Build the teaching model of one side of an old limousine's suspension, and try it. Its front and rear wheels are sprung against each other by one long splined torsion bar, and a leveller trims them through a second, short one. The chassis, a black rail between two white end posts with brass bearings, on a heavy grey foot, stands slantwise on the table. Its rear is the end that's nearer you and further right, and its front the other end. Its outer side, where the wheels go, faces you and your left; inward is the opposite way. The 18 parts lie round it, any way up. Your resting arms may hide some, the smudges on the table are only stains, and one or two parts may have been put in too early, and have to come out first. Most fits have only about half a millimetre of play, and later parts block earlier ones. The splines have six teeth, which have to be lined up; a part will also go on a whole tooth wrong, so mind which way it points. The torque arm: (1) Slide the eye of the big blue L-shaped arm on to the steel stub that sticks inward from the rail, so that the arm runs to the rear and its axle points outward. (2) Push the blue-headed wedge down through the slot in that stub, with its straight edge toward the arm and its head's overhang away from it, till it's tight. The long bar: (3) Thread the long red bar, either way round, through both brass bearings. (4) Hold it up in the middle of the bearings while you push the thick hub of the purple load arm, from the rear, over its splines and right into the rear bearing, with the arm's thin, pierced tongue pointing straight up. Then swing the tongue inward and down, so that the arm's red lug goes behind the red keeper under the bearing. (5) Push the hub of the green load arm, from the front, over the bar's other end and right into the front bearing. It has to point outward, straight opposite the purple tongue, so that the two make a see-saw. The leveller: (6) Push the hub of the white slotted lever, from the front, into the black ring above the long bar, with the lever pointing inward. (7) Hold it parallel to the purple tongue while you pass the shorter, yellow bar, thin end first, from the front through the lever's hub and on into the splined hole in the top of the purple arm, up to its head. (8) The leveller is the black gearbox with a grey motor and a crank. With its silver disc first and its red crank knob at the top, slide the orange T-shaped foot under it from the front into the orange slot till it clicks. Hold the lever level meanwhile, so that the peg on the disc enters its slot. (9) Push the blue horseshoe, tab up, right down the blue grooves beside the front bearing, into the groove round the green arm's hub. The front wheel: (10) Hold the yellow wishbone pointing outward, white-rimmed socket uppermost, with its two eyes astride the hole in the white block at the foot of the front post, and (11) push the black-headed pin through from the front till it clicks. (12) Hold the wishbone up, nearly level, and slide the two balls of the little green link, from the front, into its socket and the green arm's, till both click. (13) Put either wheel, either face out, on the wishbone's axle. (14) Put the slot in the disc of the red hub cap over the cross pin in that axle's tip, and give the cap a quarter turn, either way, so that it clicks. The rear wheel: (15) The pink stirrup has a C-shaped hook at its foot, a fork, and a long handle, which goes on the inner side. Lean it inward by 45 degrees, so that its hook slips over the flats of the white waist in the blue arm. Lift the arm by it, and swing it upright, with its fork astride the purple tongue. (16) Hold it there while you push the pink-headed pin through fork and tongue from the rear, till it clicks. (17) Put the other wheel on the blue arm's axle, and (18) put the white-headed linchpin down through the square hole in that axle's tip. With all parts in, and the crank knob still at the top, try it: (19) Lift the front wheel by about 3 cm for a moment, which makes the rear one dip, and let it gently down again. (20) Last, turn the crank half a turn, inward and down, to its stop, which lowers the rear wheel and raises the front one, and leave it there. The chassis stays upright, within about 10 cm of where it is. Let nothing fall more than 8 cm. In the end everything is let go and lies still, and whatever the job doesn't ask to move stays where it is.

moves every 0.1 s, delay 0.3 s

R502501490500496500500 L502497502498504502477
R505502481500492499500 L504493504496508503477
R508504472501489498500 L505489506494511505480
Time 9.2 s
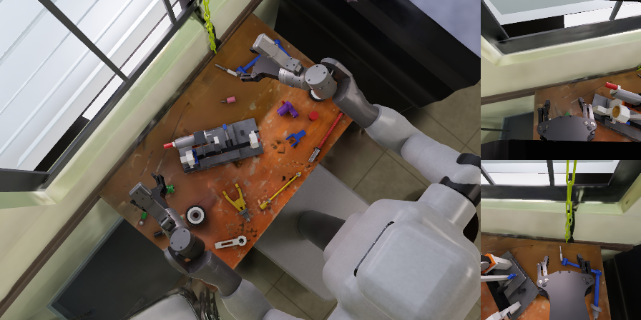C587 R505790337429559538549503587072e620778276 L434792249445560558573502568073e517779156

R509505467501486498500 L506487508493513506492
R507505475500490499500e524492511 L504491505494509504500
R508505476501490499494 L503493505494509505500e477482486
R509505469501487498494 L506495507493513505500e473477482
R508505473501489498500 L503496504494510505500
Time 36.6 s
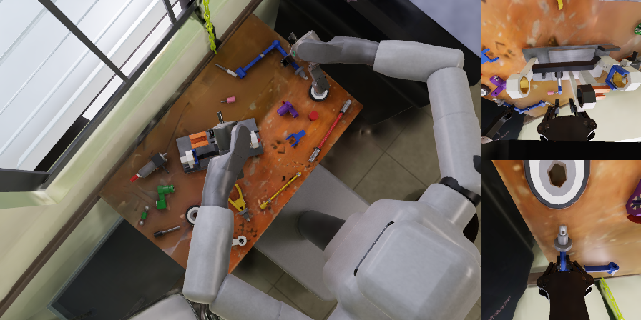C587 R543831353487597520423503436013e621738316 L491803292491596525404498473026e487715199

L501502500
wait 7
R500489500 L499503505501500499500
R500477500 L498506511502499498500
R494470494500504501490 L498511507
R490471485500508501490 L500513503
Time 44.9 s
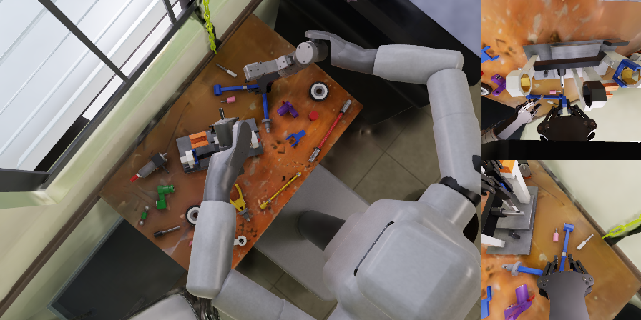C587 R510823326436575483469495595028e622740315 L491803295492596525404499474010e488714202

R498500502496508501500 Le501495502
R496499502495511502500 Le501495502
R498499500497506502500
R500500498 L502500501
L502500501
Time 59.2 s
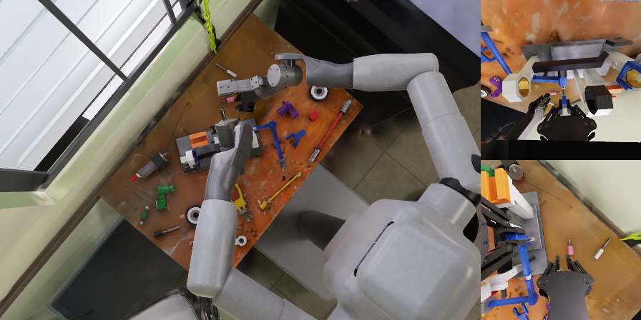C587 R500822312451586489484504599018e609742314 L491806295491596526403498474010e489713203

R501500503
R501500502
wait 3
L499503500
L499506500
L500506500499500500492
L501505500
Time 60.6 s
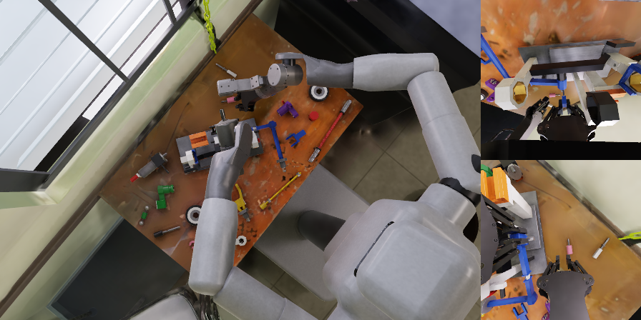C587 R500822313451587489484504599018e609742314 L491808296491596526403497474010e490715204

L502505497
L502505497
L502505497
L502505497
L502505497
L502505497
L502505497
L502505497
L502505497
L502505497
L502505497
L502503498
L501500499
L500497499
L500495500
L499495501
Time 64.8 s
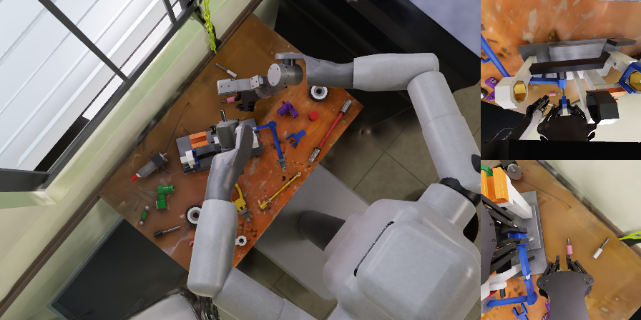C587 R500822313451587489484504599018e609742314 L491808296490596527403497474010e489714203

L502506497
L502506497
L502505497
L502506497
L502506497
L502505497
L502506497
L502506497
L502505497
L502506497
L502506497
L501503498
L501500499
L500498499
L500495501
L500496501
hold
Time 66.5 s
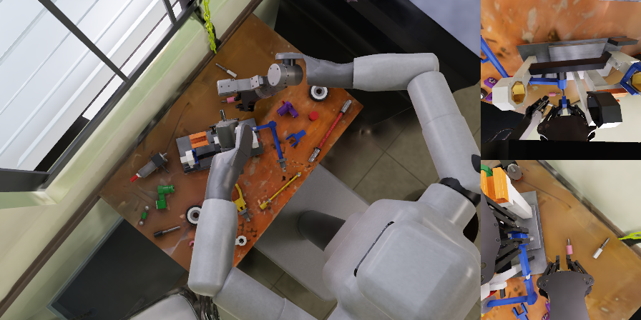C587 R500822313451587489484504599018e609742314 L491808296490596527403498474010e489715203

hold
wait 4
L501501498
L502502496501499500492
L501501496
L500501498
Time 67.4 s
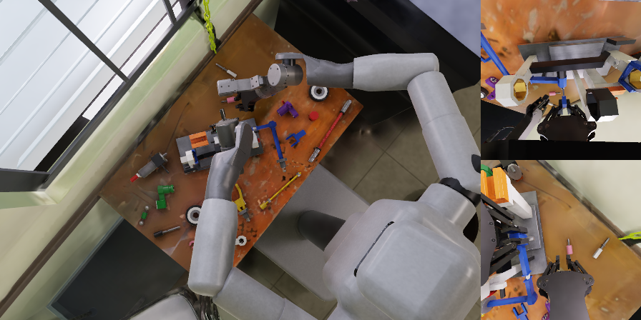C587 R500822313451587489484504599018e609742314 L491807296490596527403497474010e489714203

L500503499
L500505499
L500507499
L500508499
L501506499
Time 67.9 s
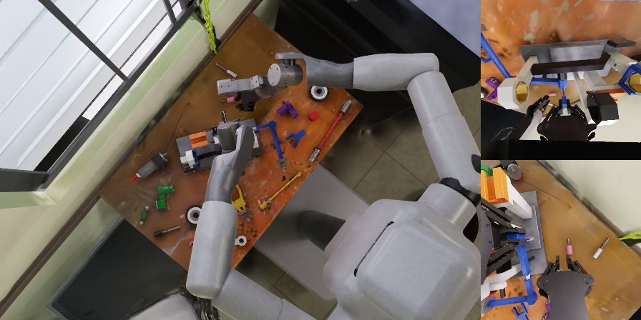C587 R500822313451587489484504599018e609742314 L491808295490595528404498474010e488714202

L502506498e500507499
L502506498e499507499
L502506497
L500502498
L500502498
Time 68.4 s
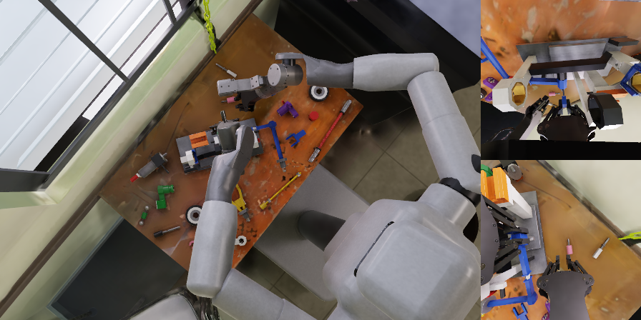C587 R500822313451587489484504599018e609742314 L491809295490595528404497474010e489716202

L500502498
L500502498
L500502498
L500502499
L500502499
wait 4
L501505498
L501508498
L501510498
L500510498
L501510498
L501510498
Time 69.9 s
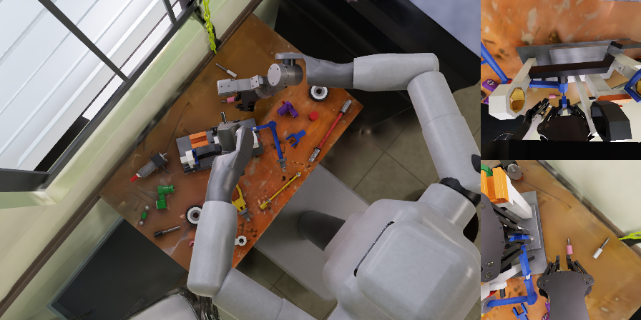C587 R500822313451587489484504599018e609742314 L491811295490595529404498473010e489718202

L501509497
L501508497e499508497
L501507497e499508497
L501506497
L501506497
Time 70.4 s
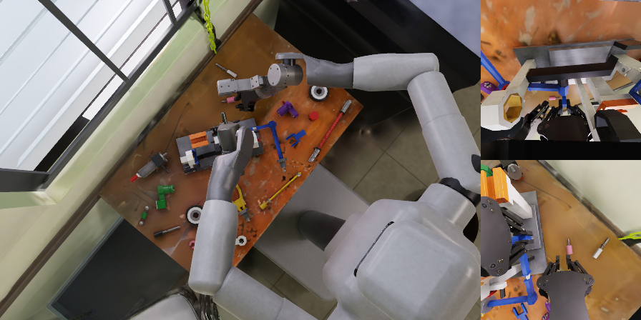C587 R500822313451587489484504599018e609742314 L491814296489595529403497474010e489719202

L501506497
L501506497
L501506497
L501506497
L501506497
L501506497
L501506497
L501506497
L501506497
L501503497501499500492
L501500497502499501492
L501502496
L502504496
L501505495
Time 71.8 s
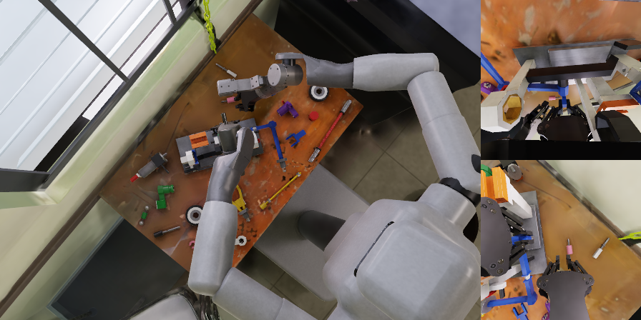C587 R500822313451587489484504599018e609742314 L491813295488595530404497473010e489720202

L500506495499499499492
L500506496
L499505497
L500505498
L501505499
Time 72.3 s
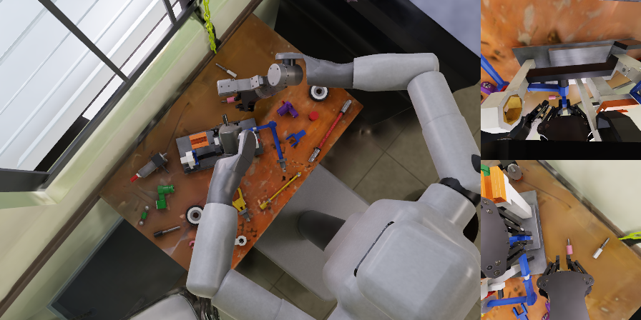C587 R500822313451587489484504599018e609742314 L491813295488594531404496473010e488720201

L502505497e500508498
L503505496e498508496
L502505495
L501505495
L501506496
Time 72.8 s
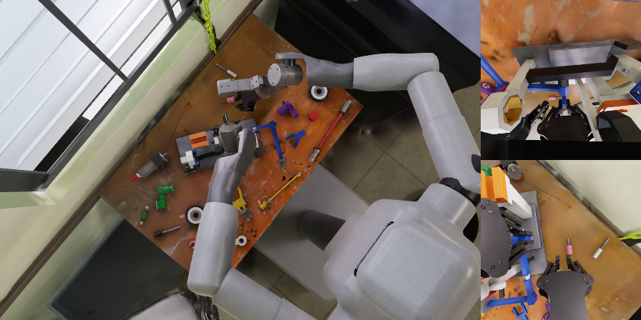C587 R500822313451587489484504599018e609742314 L491813296488594530404496473010e488721201

L500506498
L500506497
L500506497
L500506497
L500506497
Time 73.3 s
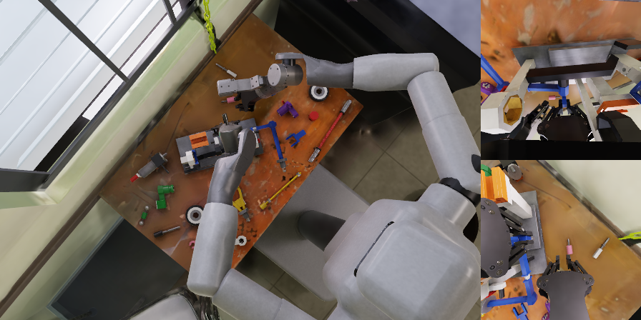C587 R500822313451587489484504599018e609742314 L491813296488595530404496474009e488722201

L500505497
L500505497
L500505497
L500505497
L500505497
L500505497
L501505497
L501505497
L500505497
L501507496
L501509496
L501508496
L501508495
L501508495
L501508495
L501508495
L501508495
L501508495
L501508495
L501508495
L501508495
L501508495
L501508495
L501508495
L501504496501499499492
L500501496502499500492
L501502496
L501503495
L501505495
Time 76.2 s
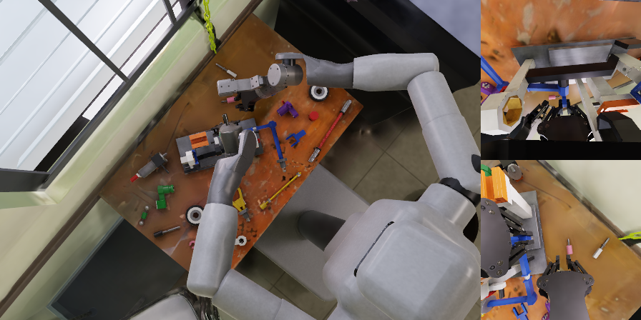C587 R500822313451587489484504599018e609742314 L491813296487594532404496473009e488722200

L501506494
L501506494
L500507494
L500507496
L499507497
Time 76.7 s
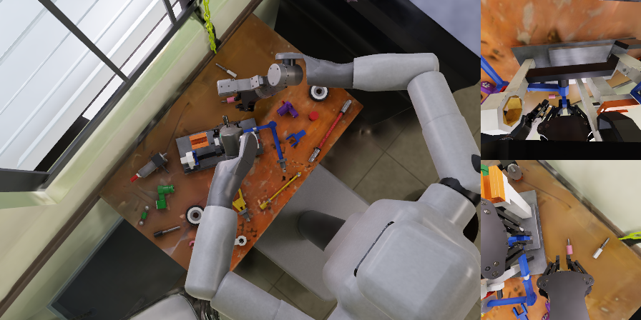C587 R500822313451587489484504599018e609742314 L491813295487593533404496473009e487722199

L501507497
L502507497
L502507496
L503506495
L502507494
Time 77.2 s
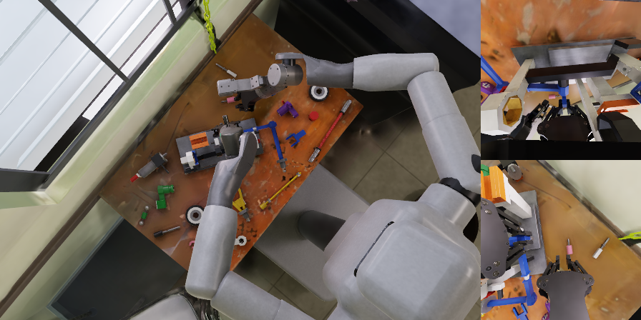C587 R500822313451587489484504599018e609742314 L491813296487594533404496473009e487722199

L501507494e498507495
L501508496e499508496
L501508497
L500508497
L500508496
L500507496
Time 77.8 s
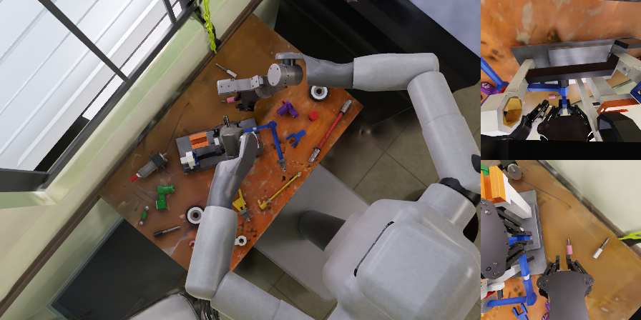C587 R500822313451587489484504599018e609742314 L491813296487594533404495474009e487723199

L501507496
L501507496
L500507496
L500507496
L501507496
L501507496
L500507496
L500507496
L501507496
L501507496
L501509495
L501511495
L501511495
L501510495
L501510494
L501510494
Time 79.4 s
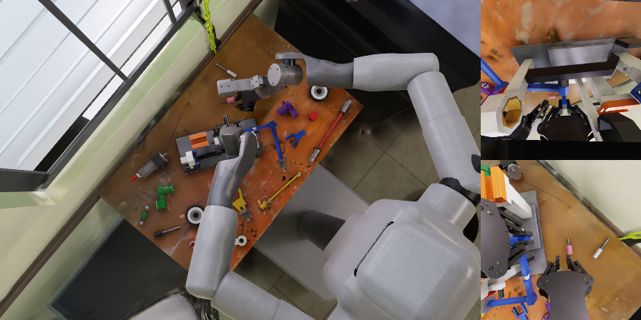C587 R500822313451587489484504599018e609742314 L491813296486593533404495474009e487723199

L501510494
L501510494
L501510494
L501510494
L501510494
L501510494
L501510494
L501510494
L501510494
L501506494500499499492
L501502495
L501502494500499499492
L501503494
L502505493
L502506493
L501507493
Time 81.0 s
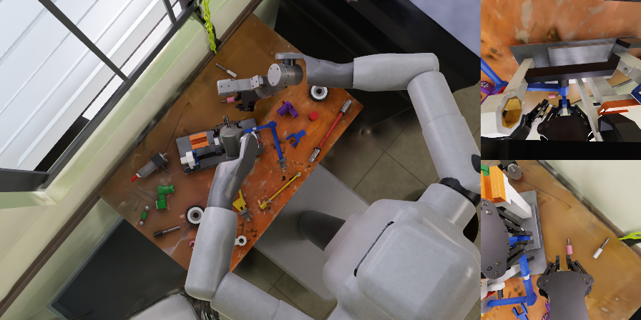C587 R500822313451587489484504599018e609742314 L491813296486593535404495473009e487724198

L501508492
L501508493
L500508494
L501508495
L502508496
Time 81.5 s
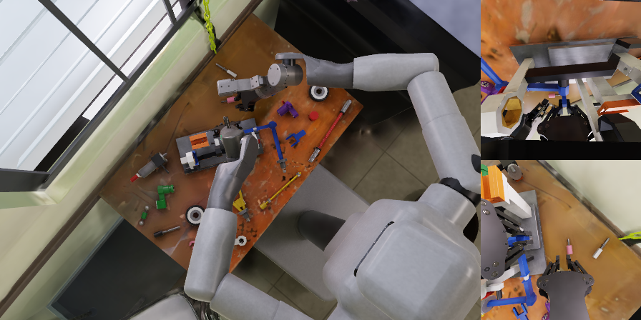C587 R500822313451587489484504599018e609742314 L491813296486593535404496473009e487724198

L503508494
L503508493
L502508493
L501508493
L501509494
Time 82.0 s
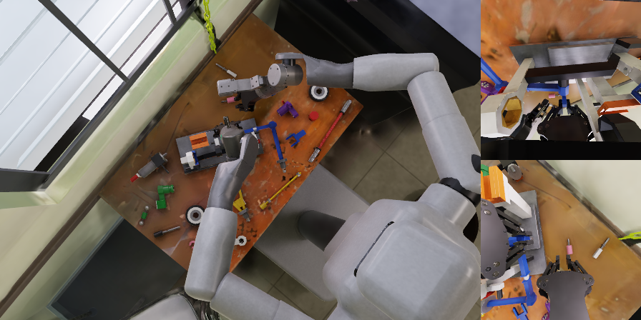C587 R500822313451587489484504599018e609742314 L491813296486593535404495473009e487724198

L501509495
L501509495
L501509495
L501509495
L501508495
L501508495
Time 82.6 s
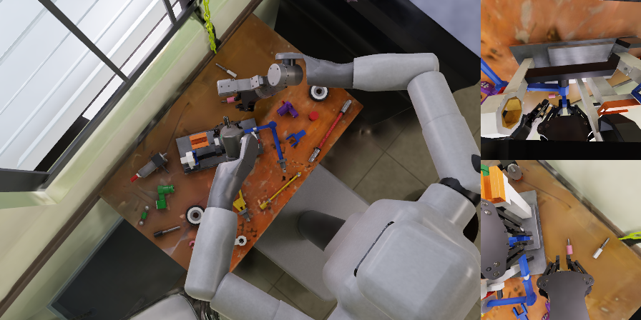C587 R500822313451587489484504599018e609742314 L491813296486593535404495473009e487724198

L501508495
L501508495
L501508495
L501508495
L501508495
L501508495
L501508495
L501508495
L501510494
L501512494
L501512494
L501512493
L501512493
L502511493
L502511493
L502511493
L502511493
L501511493
L502511493
L502511492
L502511492
L502511493
L502511492
L501509494
L501506496499499499492
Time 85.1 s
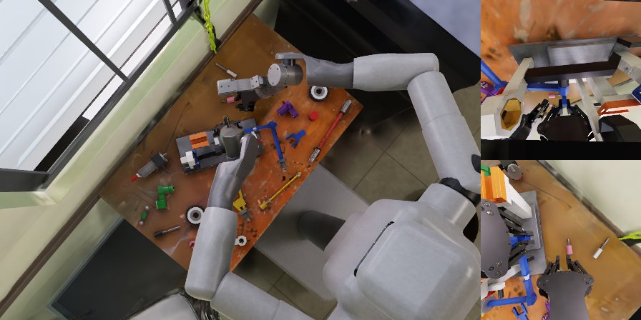C587 R500822313451587489484504599018e609742314 L491813296486593535404495473009e487724198

L500503498500500500492
L500501500
L500501499500500500514
L500501499500499499512
L500501498500500500508
L498501498
L498501498
L498501498
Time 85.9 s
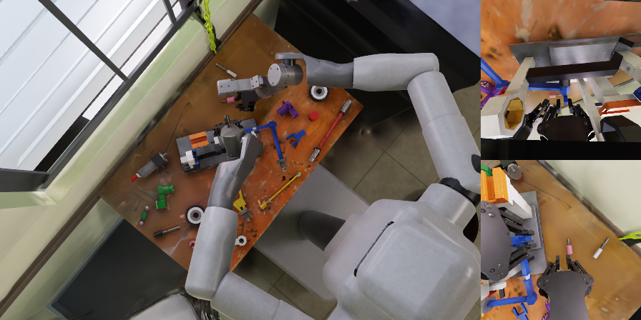C587 R500822313451587489484504599018e609742314 L492813297486592535404495474020e487723198

L497488498
L497475498
L496461500
L494455502
L498470506
L498487505
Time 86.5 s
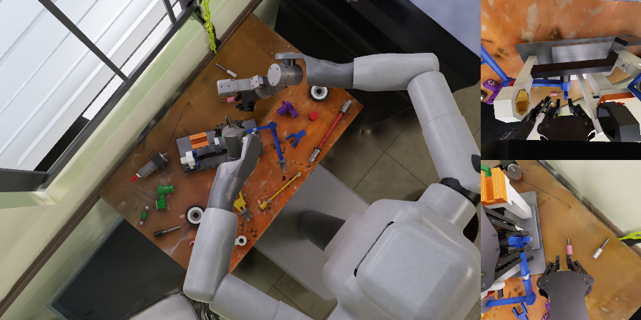C587 R500822313451587489484504599018e609742314 L492806295486593533404495474020e486721197

L499496502
L499496502
L499496502
L499496502
L500497502
L500498502
hold
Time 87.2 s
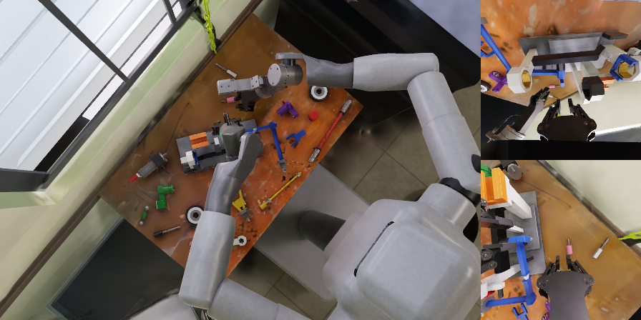C587 R500822313451587489484504599018e610741314 L491799295486593535404495474020e485716196

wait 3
R511497496501496499500
R523495493502493499500
R530492492502491500507
R532491489502489500507
R530492490502490500505
R530492490502490500500
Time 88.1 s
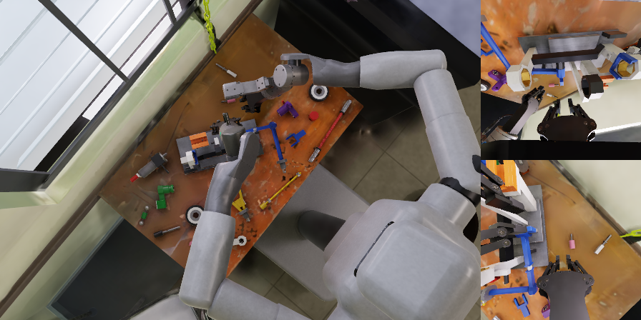C587 R508821310453587486476502597020e615738315 L491799296485593535404495474020e485716196

R533493490503490499500
R533492490503490499500
R533494488502489499500
R534496489502489498500
R534497489502490498500
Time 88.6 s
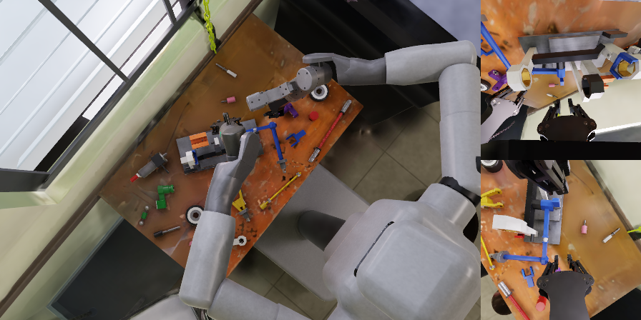C587 R524817305457588482458498591024e629731317 L491799296485593535404495474020e485716196

R533499489503490498500
R534502489503489497500
R533502488502489497500
R533504489502490497500
R534506489503489496500
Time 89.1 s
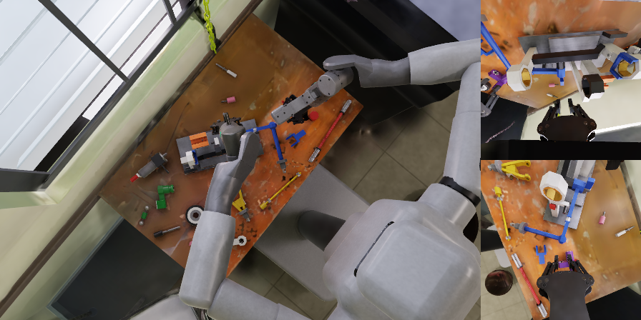C587 R542816299465591478441496581024e640725317 L491799296485593535404495474020e485716196

R533507489503489496500
R532507488503490496500
R531508489503491496500
R526507490502492496500
R521506492501494497500
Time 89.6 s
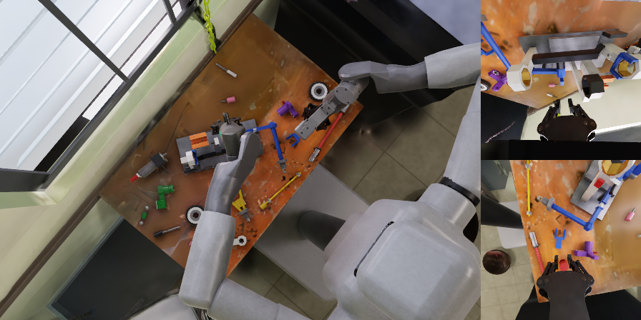C587 R559819294475594478426497567024e647721315 L491799296485593535404495474020e485716196

R517505493501495498500
R515504494501496498500
R512503495501496498500
R509503496500497498500
R508502496500498499500
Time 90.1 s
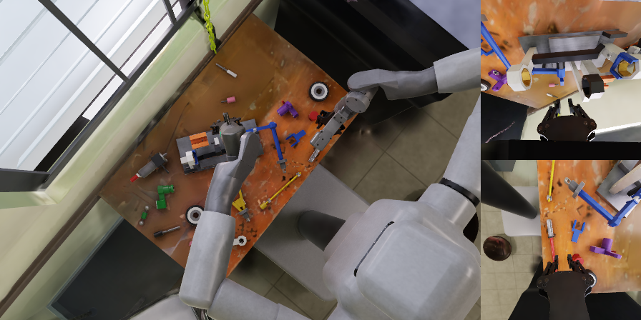C587 R570822291482596478419498559024e651719313 L491799296485593535404495474020e485716196

R507502497501498499500
R507502497501497499500
R507502497
R506502497
R503501499
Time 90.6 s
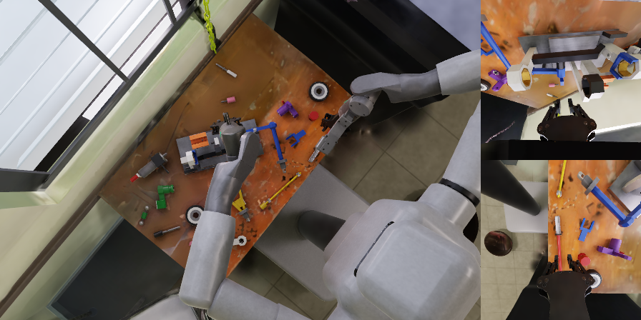C587 R573823289485597479416499555024e652718313 L491799296485593535404495474020e485716196

hold
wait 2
R499508498500499499496
R498514497
R498513497
R500511498
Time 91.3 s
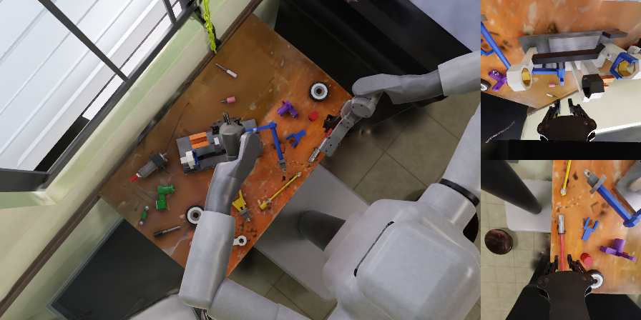C587 R575824289486597479416500554023e652718313 L491799296485593535404495474020e485716196

R499510498
R499509498
R499508499
R500507499
R499506499
